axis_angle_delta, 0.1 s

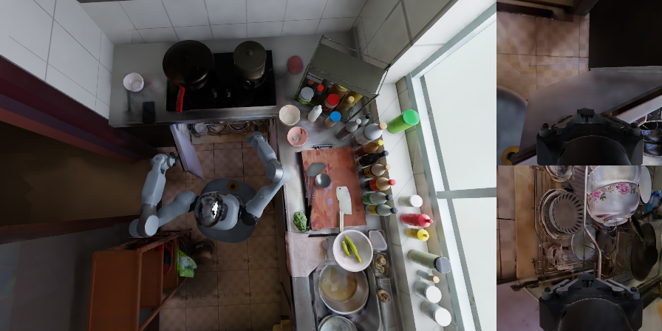R 671 -119 -238, 66 15 -74, 71 22 67, 0. L 282 369 -85, 31 8 -95, 91 25 32, 0. Camera 62 -198 1366, 18 5 -98, 20 -98 -1

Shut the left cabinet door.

right position: -6.7 -1.3 2.1; rotation: -0.82 0.48 0.32 6.3
left position: 2.8 -6.1 -0.4; rotation: 0.30 -0.91 -0.30 3.6
